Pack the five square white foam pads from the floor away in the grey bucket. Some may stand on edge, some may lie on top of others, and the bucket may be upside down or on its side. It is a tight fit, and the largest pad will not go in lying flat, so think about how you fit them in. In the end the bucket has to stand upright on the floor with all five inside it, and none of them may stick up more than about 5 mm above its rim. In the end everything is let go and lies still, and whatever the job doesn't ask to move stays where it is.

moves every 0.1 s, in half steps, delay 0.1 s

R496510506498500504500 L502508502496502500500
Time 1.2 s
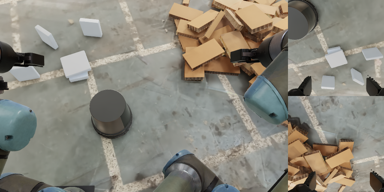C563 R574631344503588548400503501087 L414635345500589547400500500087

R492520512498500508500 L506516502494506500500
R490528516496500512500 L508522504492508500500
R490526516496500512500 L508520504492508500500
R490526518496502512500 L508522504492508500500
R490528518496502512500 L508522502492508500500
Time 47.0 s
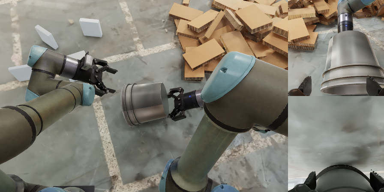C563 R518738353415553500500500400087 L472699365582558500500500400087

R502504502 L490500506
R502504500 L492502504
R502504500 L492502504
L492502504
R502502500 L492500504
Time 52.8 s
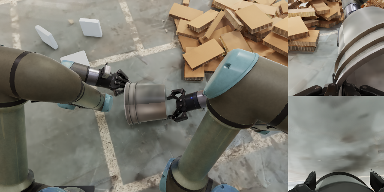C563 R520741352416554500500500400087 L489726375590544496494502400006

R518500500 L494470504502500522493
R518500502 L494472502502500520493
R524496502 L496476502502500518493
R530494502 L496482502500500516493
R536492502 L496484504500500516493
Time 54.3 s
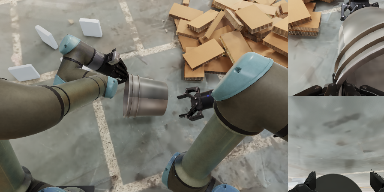C563 R536733351416554500500500400087 L486715378567574497494501400006

R518478498 L498492506500500508493
R518474498 L500492508500500510493
R518472496 L498492506502500510493
R518472496 L498492508502500512493
R516470496 L498494508500500510493
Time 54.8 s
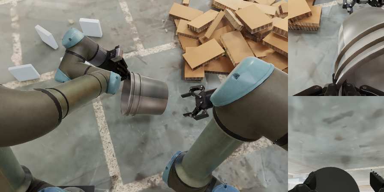C563 R539728350416554500500500400087 L485713379561579497494500400006

R518470496 L498492508500500512493
R518470496 L498492508500500510493
R516474496 L498492506502500510493
R516474496 L498494508500500510493
R516474496 L498494508500500510493
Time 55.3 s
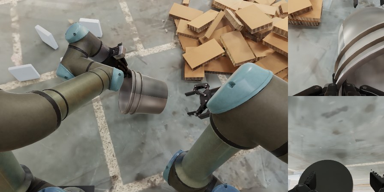C563 R543721349416554500500500400087 L485712381554584497494500400006

R518470496 L498494510500500512493
R516470496 L498494508500500512493
R516470496 L498494508500500512493
R516470496 L498494508500500510493
R516470496 L498494510502500510493
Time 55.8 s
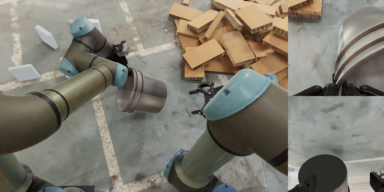C563 R546714347416554500500500400087 L484711382546589497494499400006

R516474496 L500494508502500510493
R516474496 L500496508500500510493
R516472496 L498496508500500510493
R516470494 L498496510500500510493
R516470494 L498498510500500512493
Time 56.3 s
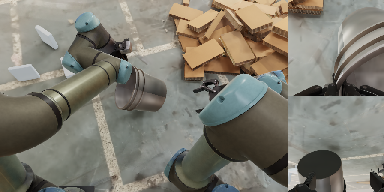C563 R549708346416554500500500400087 L483710384538592497494499400006

R516470494 L498496512500500512494
R516470496 L498498510500500512494
R516470496 L498498510500500510494
R516474496 L498498508500500510494
R510484498 L496498518500500518494
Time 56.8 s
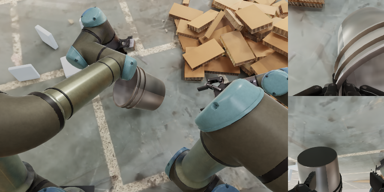C563 R552702345416554500500500400087 L483709386531595497494499400006

R506494500 L494496524500500528494
L494496526500500528494
L494498526500500528494
L494500528500500528494
L496498530500500528494
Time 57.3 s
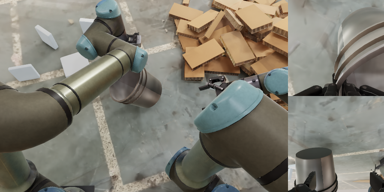C563 R553701345416554500500500400087 L481707392509600498494498400006

L494498528500500528494
L494500530500500528494
L494500532502500530494
L496500532500500528494
L496500530500500526494
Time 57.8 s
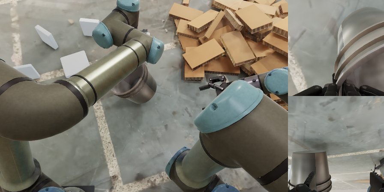C563 R553701345416554500500500400087 L479706399486599498495498400006

L496502530500500524494
L496502522500500520494
L498502522500500518494
L498502520500500516494
L498502522500502516494
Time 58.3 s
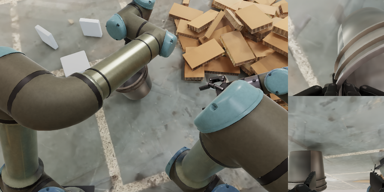C563 R553701345416554500500500400087 L478706404471596498496497400006

L498502518500502514494
L498502516500500512494
L498502514500500512494
L500502510500500508494
L500502510500500508494
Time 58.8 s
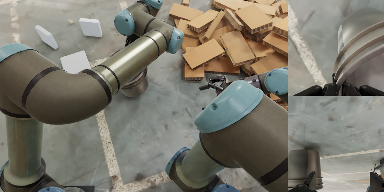C563 R553701345416554500500500400087 L478706408462592499495497400006

L500502510500500508494
L500502512500500508494
L500502510500500508494
L500502510500500506494
L500502508500500506494
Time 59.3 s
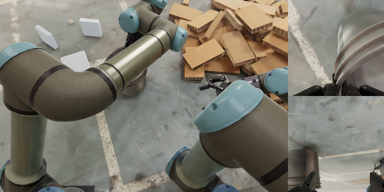C563 R553701345416554500500500400087 L478706410457590499496496400006

L500502508500500506494
L500502506
L500502506500500504494
L500502506500500504494
L500502508
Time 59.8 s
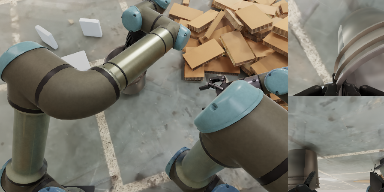C563 R553701345416554500500500400087 L477706411454589499496496400006

L500502506500500506494
L500502506
L500504506500500506494
L500504508
L500502506500502506494
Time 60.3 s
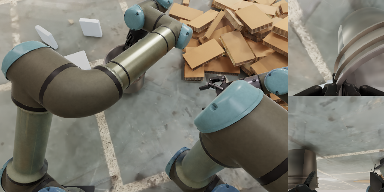C563 R553701345416554500500500400087 L477706413451587499496496400006

L500502506
L500502504
L500504504
hold
hold
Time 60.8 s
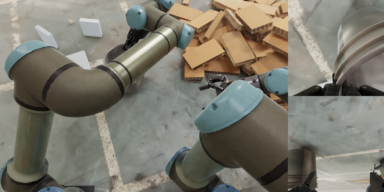C563 R553701345416554500500500400087 L477706413449586499496496400006

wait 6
L498516500500500504494
L496548500496500510494
L496562498496500512494
L498542498496500508494
L500512498
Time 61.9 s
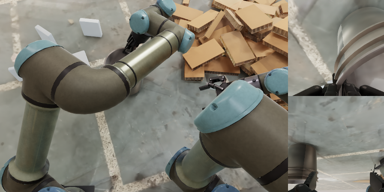C563 R553701345416554500500500400087 L477714414444583498496494400006

hold
hold
hold
L500500498500500500539
L502500498500500500539
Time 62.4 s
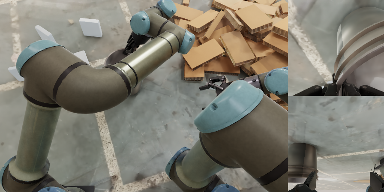C563 R553701345416554500500500400087 L476714414444583497496494400006

L502500500500500500538
L502498500500500500525
L498452500500498498511
L494408500
L462390498504494484540
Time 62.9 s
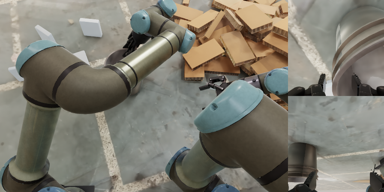C563 R553701345416554500500500400087 L477710413444583497496494400045

L432406494506488472540
L406418491508484462540
L406422491508484462528
L404424491508484462514
L406424491506484460500
